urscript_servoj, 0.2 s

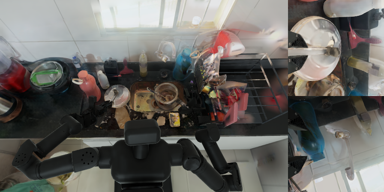R joints 41 -41 -32 -152 21 21 18, 447 -315 268, 98 17 -10, 15 -32 94, 56. L joints -106 102 -123 -142 92 20 15, 405 227 114, 70 -44 -56, -39 -90 21, 17. Camera -101 -14 1185, 46 -1 -89, -2 -100 0
servoj([0.7126, -0.7138, -0.5637, -2.6446, 0.3630, 0.3737, 0.3095]) # right
rq_move(122) # right
servoj([-1.8543, 1.7835, -2.1434, -2.4700, 1.6036, 0.3525, 0.2643]) # left
rq_move(215) # left

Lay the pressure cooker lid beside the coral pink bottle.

servoj([-1.7922, 1.7399, -2.1823, -2.4293, 1.5402, 0.2602, 0.2526]) # left
rq_move(255) # left
